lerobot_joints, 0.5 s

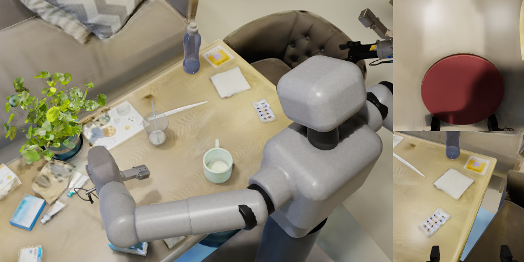R joints -51 30 76 -127 32 45 67, 260 -433 317, 76 31 -57, 39 -92 1, 70. L joints -80 58 113 -74 -6 12 -59, 422 422 14, 1 7 -100, -100 10 0, 58. Camera -311 648 1521, 44 -36 -83, -64 -77 0
{"right_j1.pos": -51.1, "right_j2.pos": 30.2, "right_j3.pos": 76.0, "right_j4.pos": -127.5, "right_j5.pos": 31.9, "right_j6.pos": 44.6, "right_j7.pos": 67.3, "right_grip.pos": 100, "left_j1.pos": -80.2, "left_j2.pos": 58.2, "left_j3.pos": 113.4, "left_j4.pos": -74.4, "left_j5.pos": -5.8, "left_j6.pos": 12.0, "left_j7.pos": -59.0, "left_grip.pos": 83}

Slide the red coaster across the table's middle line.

{"right_j1.pos": -51.1, "right_j2.pos": 30.2, "right_j3.pos": 76.0, "right_j4.pos": -127.5, "right_j5.pos": 31.9, "right_j6.pos": 44.6, "right_j7.pos": 67.3, "right_grip.pos": 100, "left_j1.pos": -80.6, "left_j2.pos": 56.3, "left_j3.pos": 113.3, "left_j4.pos": -77.0, "left_j5.pos": -6.6, "left_j6.pos": 16.1, "left_j7.pos": -59.0, "left_grip.pos": 82}
